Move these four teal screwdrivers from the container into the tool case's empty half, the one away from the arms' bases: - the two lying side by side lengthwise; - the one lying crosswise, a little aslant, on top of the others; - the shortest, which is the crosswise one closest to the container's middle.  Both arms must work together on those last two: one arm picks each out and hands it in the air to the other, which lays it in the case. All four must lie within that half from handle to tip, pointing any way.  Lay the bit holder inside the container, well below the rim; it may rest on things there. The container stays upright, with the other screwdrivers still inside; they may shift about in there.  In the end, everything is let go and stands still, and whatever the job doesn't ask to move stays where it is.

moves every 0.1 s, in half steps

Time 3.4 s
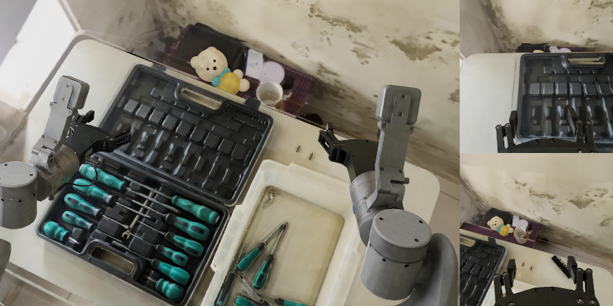C569 R545673328505559581600500494071e541665201 L440712348530562573593498463071e398667224

R487516483489500505462
R475532466478498511462
R456548444465496516471
R446566424455494517490
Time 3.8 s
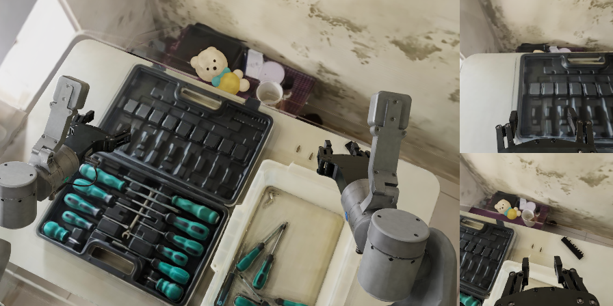C569 R539679322498570572599509495034e545663201 L440712348530562573593498463071e398667224

R436586402442494521500e605454509
R426604384430492525500e584462517
R423616373424496524500e569466523
R419622365421498523500e565466529
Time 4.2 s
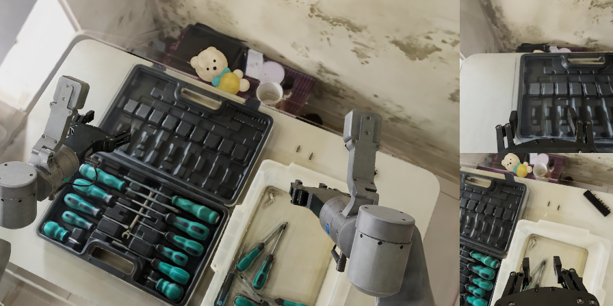C569 R529690310487584552598519493033e556659203 L440712348530562573593498463071e398667224

R421624365428514511500e595442545
R432618374438528495500e615416579
R450602394453530483500e596416607
R462584420465528481500
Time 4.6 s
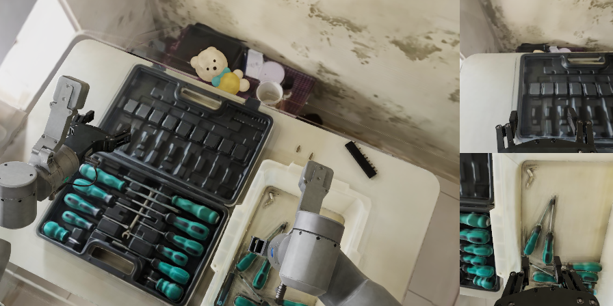C569 R513714285491599514593514466033e574646217 L440712348530562573593498463071e398667224

R474558447477520486500
R486534473487510491500e507476567
R493514492494504495500
R498504501
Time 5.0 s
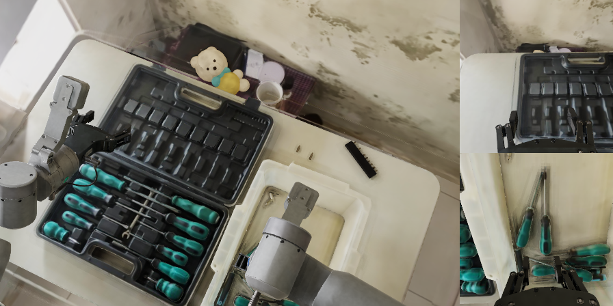C569 R510720280497600505591505458033e576641229 L440712348530562573593498463071e398667224

hold
hold
hold
R506528498
R510556493
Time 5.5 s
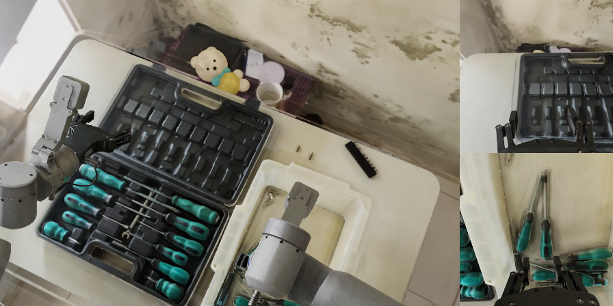C569 R511724280497600506591505458033e576641230 L440712348530562573593498463071e398667224

R511562486
R505552488e500498506
R501540496e500496515
R502532501
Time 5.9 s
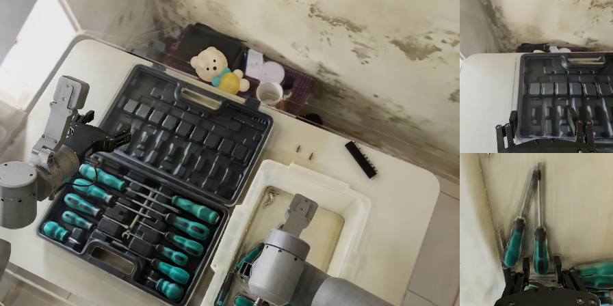C569 R512733279497600505591505458033e575642230 L440712348530562573593498463071e398667224

R501520502
R498512499
R498506499501498502467
R498502501501498502467e504488513
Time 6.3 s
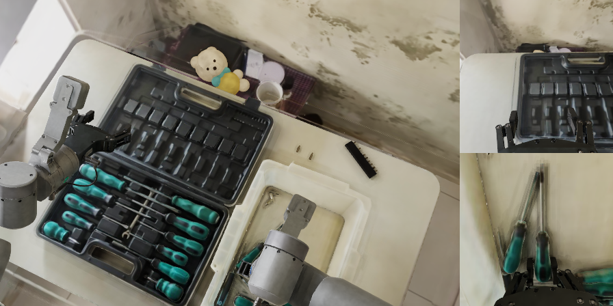C569 R511735279497600506591506459022e575642231 L440712348530562573593498463071e398667224

R502502499500500500478e505488515
R504502499499500498480
R502502499500500500480
R502502499498500501480
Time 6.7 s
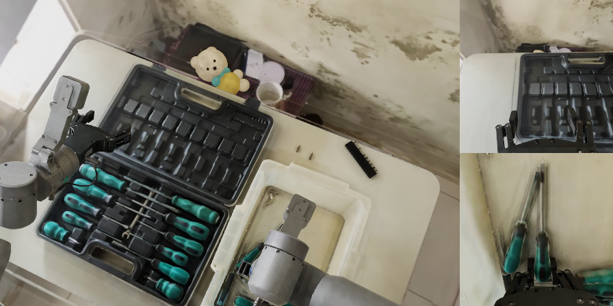C569 R511736279497600506591506459021e576641232 L440712348530562573593498463071e398667224

hold
hold
hold
hold
R508476500
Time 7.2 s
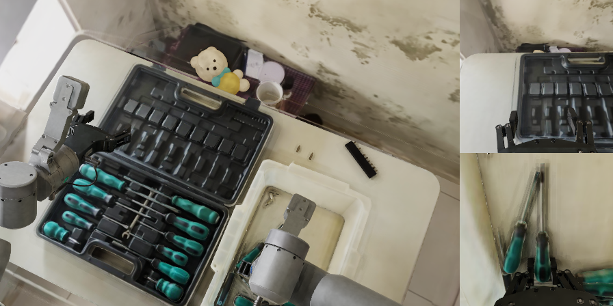C569 R512735279496600505591505459021e576640232 L440712348530562573593498463071e398667224

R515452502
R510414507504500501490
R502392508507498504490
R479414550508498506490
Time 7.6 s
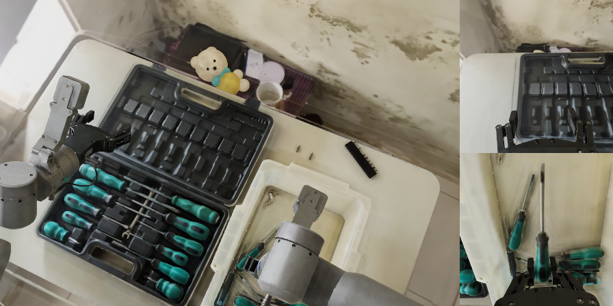C569 R513720280495600506591507459016e580635232 L440712348530562573593498463071e398667224

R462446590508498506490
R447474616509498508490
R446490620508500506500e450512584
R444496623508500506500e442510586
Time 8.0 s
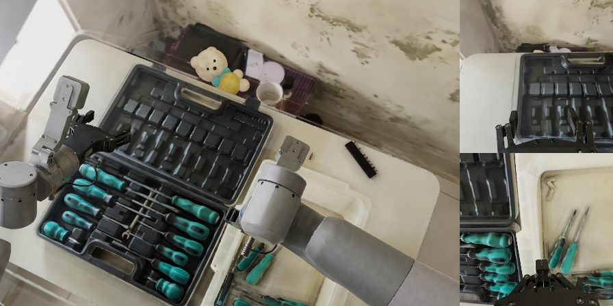C569 R503715301491599511591513460000e573637244 L440712348530562573593498463071e398667224

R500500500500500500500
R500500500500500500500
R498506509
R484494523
